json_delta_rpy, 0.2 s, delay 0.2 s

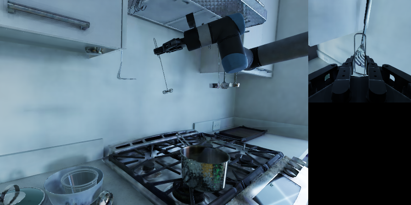R 753 283 518, 82 50 -28, 55 -83 10, 21. Camera 228 743 371, 76 -64 -8, -64 -77 4

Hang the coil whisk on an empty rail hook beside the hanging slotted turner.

{"arm": {"position": {"x": 11.0, "y": 0.4, "z": 29.9}, "rotation": {"roll": 4.2, "pitch": -2.0, "yaw": 6.4}, "grip": 0.00}}
